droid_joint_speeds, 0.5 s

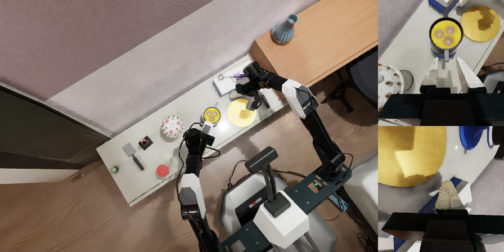R joints 6 120 -111 29 32 -136, 506 -193 44, 21 61 -76, 49 61 63, 0. L joints -34 107 -86 2 -7 33, 447 29 119, 36 -61 -70, -86 -51 0, 37. Camera 350 197 1418, 12 -8 -99, -59 -81 0

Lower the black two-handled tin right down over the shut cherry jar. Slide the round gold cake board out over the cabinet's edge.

[0.01, 0.03, -0.06, 0.04, -0.02, -0.02, 1.00, 0.00, 0.00, 0.00, 0.00, 0.00, 0.00, 0.65]
